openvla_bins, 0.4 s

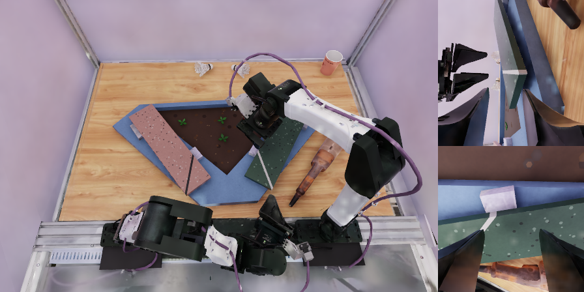R 143 -26 830, -16 29 94, 63 -71 33, 62. L 163 175 751, 56 -65 52, 3 64 77, 37. Camera 838, 0 -46 -89

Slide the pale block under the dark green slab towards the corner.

122 135 140 114 132 109 181 137 129 143 138 114 132 105
